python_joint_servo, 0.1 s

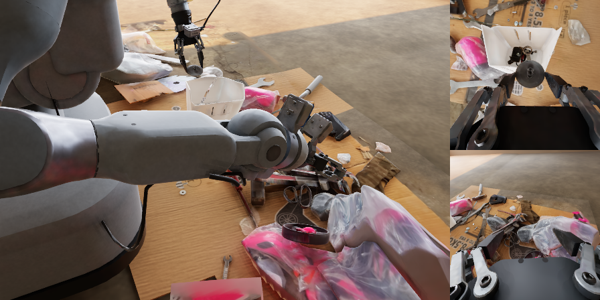R joints -95 54 39 107 28 -20 -14, 417 -326 220, 78 24 -59, 28 -96 -2, 101. L joints 11 -16 58 -87 -22 2 48, 376 337 181, 5 -41 -91, -99 -10 -1, 60. Camera -64 -801 718, 36 72 -59, 90 -44 1
right.servo_j([-1.658, 0.946, 0.677, 1.862, 0.490, -0.343, -0.251])
right.gripper.move(0.101)
left.servo_j([0.183, -0.286, 1.017, -1.511, -0.389, 0.039, 0.845])
left.gripper.move(0.060)

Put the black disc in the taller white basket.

left.servo_j([0.155, -0.380, 1.010, -1.503, -0.349, 0.128, 0.867])
left.gripper.move(0.019)
